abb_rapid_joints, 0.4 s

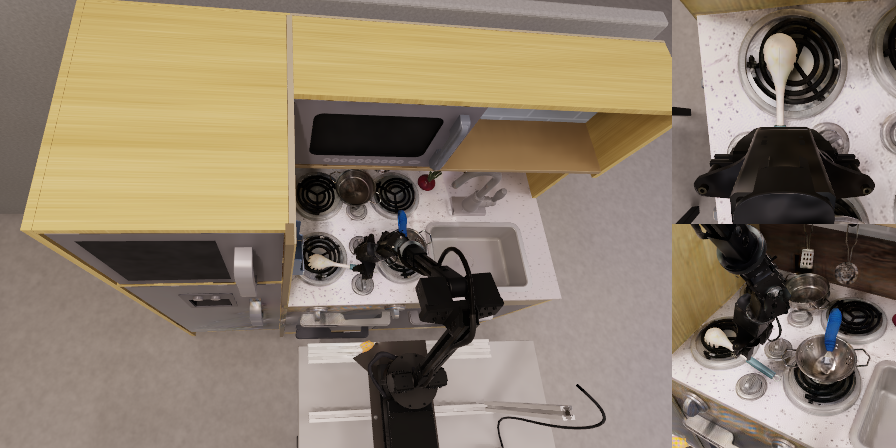R joints 3 14 42 40 34 -115, 260 64 126, 7 33 -94, 99 -12 4, 33. Camera -1 250 1005, 37 -14 -92, -5 -99 13
MoveAbsJ [3.3,14.4,41.6,40.0,33.5,-115.0], vmax, fine, tool0;
g_MoveTo 32.5;

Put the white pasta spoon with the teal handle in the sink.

MoveAbsJ [3.2,15.0,41.6,40.4,33.8,-115.0], vmax, fine, tool0;
g_MoveTo 31.9;
